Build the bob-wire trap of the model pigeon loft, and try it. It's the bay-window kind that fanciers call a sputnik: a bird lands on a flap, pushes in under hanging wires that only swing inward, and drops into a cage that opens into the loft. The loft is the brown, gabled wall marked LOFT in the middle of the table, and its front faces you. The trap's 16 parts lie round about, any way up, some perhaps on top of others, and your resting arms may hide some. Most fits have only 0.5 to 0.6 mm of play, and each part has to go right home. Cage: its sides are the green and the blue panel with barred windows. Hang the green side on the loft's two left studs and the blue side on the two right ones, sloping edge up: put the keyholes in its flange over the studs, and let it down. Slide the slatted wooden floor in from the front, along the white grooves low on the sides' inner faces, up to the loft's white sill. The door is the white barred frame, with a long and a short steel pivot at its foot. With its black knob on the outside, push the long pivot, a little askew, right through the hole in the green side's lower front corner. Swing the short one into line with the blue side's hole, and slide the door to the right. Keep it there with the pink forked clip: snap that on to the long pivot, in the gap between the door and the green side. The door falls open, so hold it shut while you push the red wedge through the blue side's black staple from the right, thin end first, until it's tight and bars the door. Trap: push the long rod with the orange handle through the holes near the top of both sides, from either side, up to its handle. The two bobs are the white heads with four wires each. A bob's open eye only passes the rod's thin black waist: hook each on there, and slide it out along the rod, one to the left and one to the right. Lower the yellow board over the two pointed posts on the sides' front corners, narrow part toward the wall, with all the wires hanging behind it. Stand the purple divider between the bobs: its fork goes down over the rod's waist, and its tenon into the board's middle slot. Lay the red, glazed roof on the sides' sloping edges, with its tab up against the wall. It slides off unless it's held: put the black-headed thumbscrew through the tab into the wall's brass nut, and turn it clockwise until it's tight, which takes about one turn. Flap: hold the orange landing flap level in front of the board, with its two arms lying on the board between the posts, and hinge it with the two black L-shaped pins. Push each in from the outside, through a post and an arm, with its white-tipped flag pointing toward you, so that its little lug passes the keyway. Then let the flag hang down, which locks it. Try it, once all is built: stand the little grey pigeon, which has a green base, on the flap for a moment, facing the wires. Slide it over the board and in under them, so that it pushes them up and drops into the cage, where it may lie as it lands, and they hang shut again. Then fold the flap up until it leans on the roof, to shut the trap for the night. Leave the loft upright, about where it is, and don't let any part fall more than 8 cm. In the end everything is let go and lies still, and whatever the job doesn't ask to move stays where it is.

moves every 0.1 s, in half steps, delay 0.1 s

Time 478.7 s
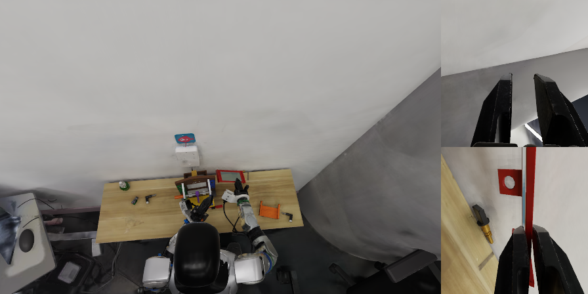C564 R525775341486536592512408538004e546739259 L493722306558452566468412464016e445748236

R540518527489500450497
R534506517496502471497
R530498512499504484497
R524494510501506494497
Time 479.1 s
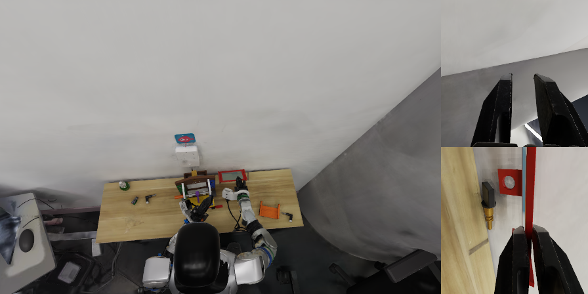C564 R526778343489542590497409542004e545738263 L493722306558452566468412464016e445748236

R521490511503506495497
R521488511504506496497
R521488511504506496497
R518490509504506497497
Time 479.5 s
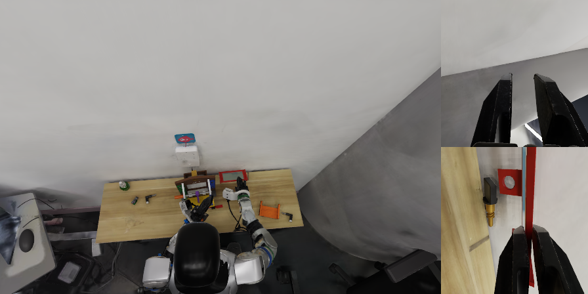C564 R528777343491542590496409542004e546738263 L493722306558452566468412464016e445748236

R514492507
R508494506
R503498504
hold
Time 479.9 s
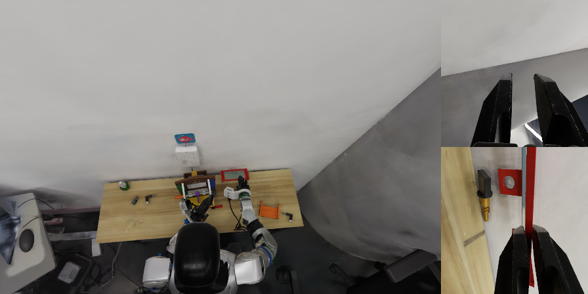C564 R529776344493541591496409541004e545738264 L493722306558452566468412464016e445748236

hold
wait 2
R498508508
R497514514
R496520516
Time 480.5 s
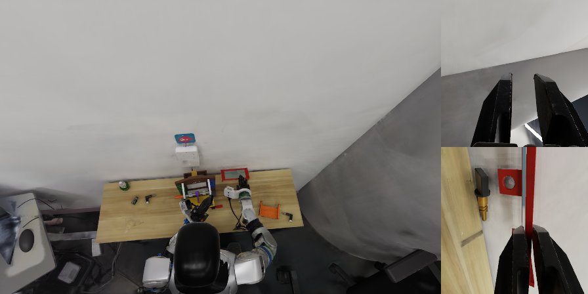C564 R529777346494540591495408540004e544738265 L493722306558452566468412464016e445748236

R498522508
R497524501
R497522496
R496520498
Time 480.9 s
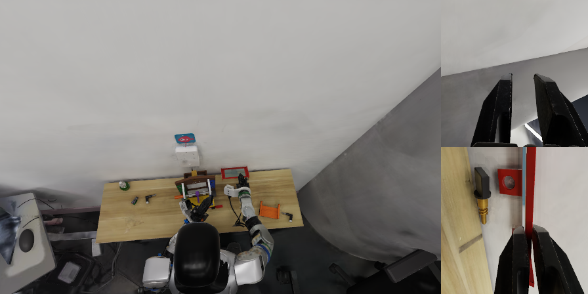C564 R530780347494540591495408540004e542738267 L493722306558452566468412464016e445748236

R495520497
R493520496
R496516496
R495508497
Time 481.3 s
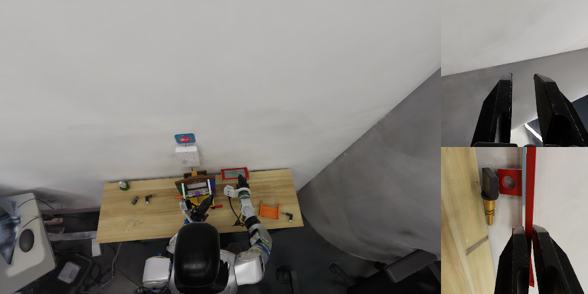C564 R530782347494540591495409540004e541738268 L493722306558452566468412464016e445748236

R495506497
R495506497
R495506497
R496504498
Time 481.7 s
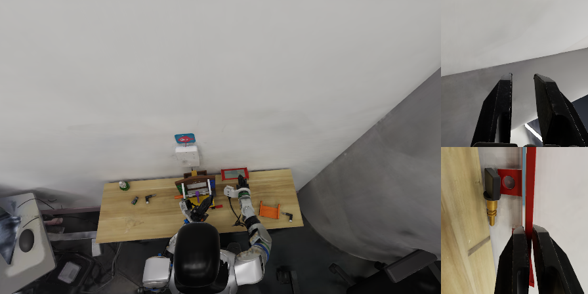C564 R529782347494541591495409541004e541738268 L493722306558452566468412464016e445748236

R496502500
hold
hold
hold
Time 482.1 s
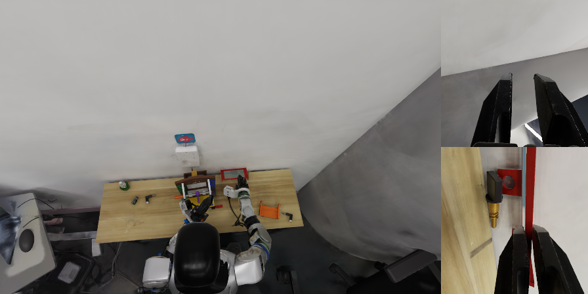C564 R529783347493541591495409541004e541738268 L493722306558452566468412464016e445748236

hold
R500502496
R500506491
R500506487
R504506484
R502504483
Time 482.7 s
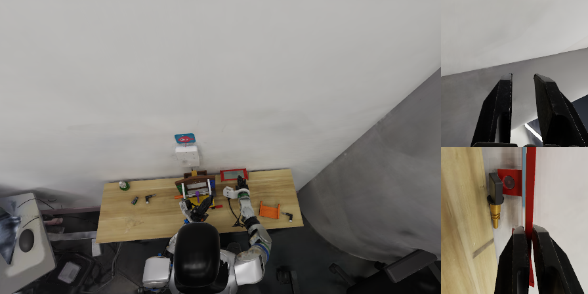C564 R528783346492541591496409540004e541738267 L493722306558452566468412464016e445748236

R506502483
R507504481
R507504481
R506504487
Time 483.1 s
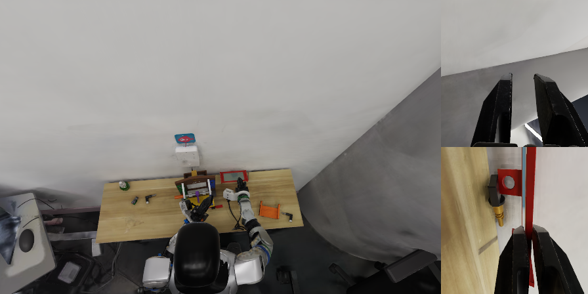C564 R528783343492540591497408540004e542739265 L493722306558452566468412464016e445748236

R506504492
R505504494
R505506494
R505506494
